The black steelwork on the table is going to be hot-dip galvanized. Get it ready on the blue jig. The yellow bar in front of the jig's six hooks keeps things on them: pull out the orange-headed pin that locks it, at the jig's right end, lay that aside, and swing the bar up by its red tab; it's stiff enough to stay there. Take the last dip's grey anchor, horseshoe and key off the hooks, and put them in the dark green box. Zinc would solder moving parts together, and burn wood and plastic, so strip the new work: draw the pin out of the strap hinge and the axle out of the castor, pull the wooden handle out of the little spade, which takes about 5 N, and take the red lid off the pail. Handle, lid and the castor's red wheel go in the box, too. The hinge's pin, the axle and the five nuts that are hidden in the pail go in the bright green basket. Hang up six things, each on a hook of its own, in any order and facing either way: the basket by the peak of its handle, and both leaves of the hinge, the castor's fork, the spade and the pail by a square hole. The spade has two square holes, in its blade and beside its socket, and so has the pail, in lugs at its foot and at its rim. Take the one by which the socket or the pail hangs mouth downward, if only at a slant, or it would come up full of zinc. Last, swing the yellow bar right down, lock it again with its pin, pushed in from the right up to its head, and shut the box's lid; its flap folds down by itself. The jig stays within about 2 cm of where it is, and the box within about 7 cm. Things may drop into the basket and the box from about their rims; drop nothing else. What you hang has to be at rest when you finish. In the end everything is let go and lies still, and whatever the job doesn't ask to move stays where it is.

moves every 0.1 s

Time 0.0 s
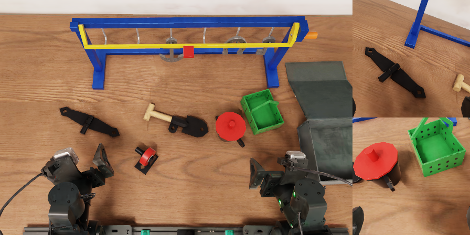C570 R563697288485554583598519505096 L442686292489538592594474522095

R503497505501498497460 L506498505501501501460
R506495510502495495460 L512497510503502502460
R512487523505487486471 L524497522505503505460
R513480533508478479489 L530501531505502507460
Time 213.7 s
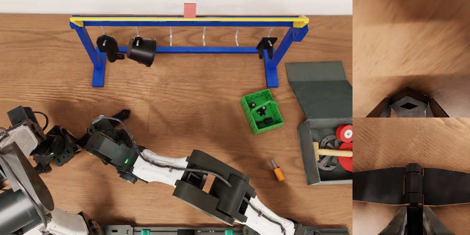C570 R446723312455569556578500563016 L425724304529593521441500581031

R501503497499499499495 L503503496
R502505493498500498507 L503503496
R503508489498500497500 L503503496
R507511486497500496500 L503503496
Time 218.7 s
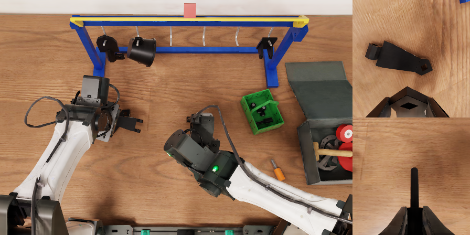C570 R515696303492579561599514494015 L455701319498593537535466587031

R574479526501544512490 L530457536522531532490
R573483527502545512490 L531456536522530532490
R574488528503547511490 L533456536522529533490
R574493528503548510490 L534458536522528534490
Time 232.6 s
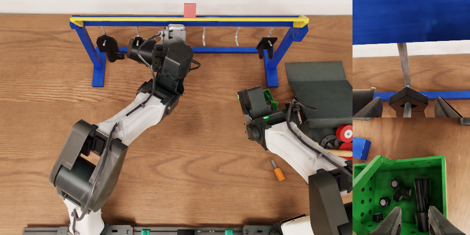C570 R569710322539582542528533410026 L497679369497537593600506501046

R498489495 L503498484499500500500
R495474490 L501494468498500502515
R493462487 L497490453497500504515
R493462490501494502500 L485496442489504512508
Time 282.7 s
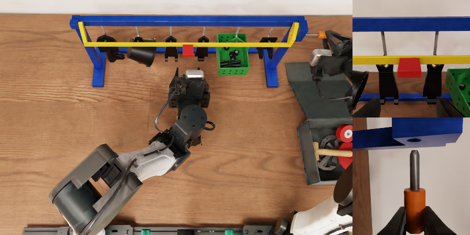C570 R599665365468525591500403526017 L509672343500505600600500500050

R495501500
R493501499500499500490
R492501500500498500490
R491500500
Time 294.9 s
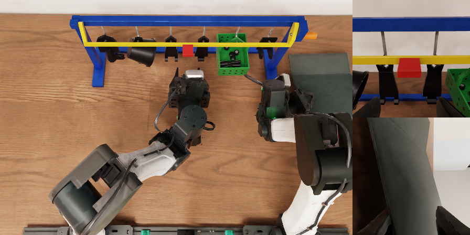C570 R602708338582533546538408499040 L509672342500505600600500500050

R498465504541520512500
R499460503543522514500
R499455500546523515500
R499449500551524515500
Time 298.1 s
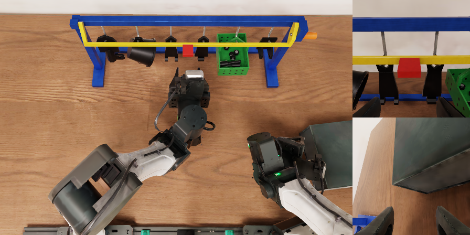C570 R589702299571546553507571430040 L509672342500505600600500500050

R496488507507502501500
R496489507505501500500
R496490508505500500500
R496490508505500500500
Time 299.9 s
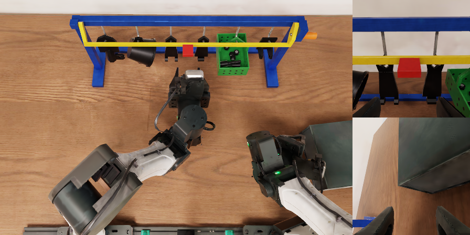C570 R588701300572545553505573432040 L509672342500505600600500500050

R497495504
R497494504
R497494504
R497494505
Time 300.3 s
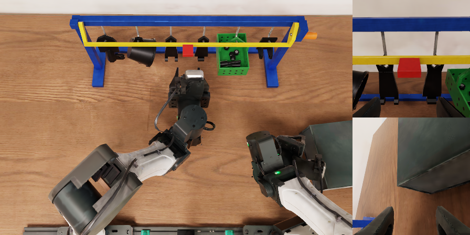C570 R588701300572545553505573432040 L509672342500505600600500500050

R497494505503499500500
R497494505
R497494504
R498495504
R498495504
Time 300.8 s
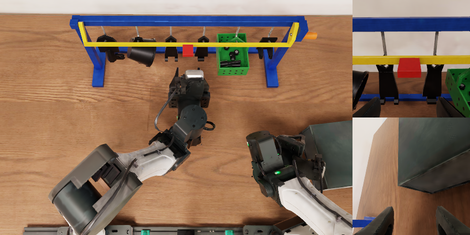C570 R588701300572544553504574433040 L509672342500505600600500500050

R498495504
R498495503
R498495503
R498495503
R498495503
R498495503
R498495503
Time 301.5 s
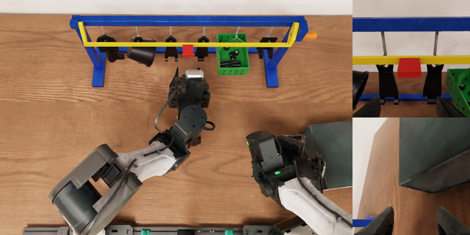C570 R588701300572544554504574433040 L509672342500505600600500500050

done
